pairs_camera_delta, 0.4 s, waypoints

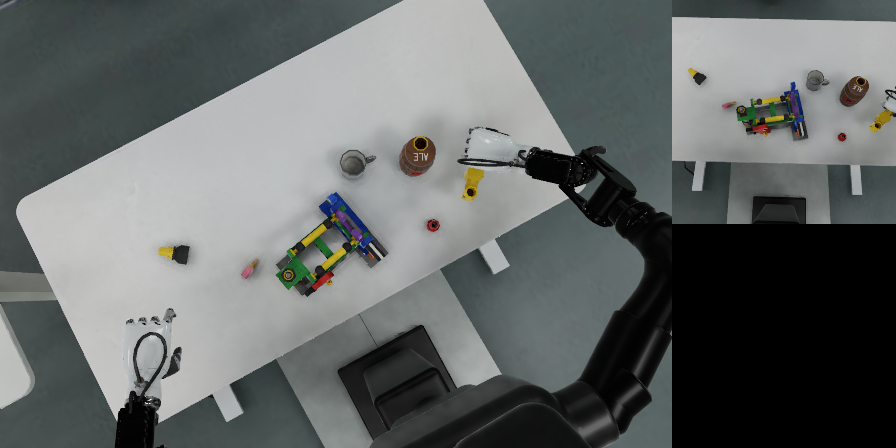R 312 -141 1344, -6 31 95, -96 -27 2, 24, tips -67 134 179, -67 174 195, -65 125 143, -84 131 131, -103 137 120. L -293 200 1125, 31 -11 94, -14 -99 -7, 55, tips 38 102 195, 40 187 209, 45 124 155, 66 127 146, 87 134 139. Camera 1395, 0 -11 -99

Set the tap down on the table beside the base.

R: position x=-74 y=+22 z=-64 rotation rx=-18.4 ry=-10.9 rz=+7.2 grip=-24 index index_x=+0 index_y=+0 index_z=+0 | L: position x=+0 y=+0 z=+0 rotation rx=+0.0 ry=+0.0 rz=+0.1 grip=-12 thumb thumb_x=+0 thumb_y=+4 thumb_z=+0 index index_x=+1 index_y=-6 index_z=+1
